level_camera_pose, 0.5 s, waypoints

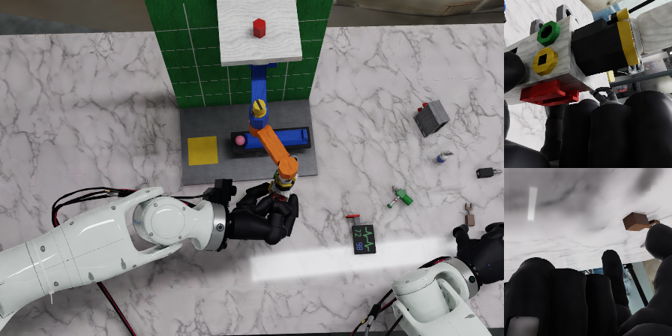R 463 1085 195, 3 65 76, -100 -1 4, 33, tips -20 -133 199, -7 -172 193, -30 -137 94, -13 -136 82, 2 -128 80. L 53 947 241, 32 46 83, 93 2 -37, 33, tips -36 144 188, -25 178 183, -29 139 86, -18 136 76, 1 130 70. Camera 1124, 0 96 29, 100 0 0
R616771299503565576400499504033t500500500i500500500m500500500r500500500l500500500 L513737310532546583593502463033t500500500i500500500m500500500r500500500l500500500

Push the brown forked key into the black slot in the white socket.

R616776304503565576400500504032 L516737311532546583593502463000
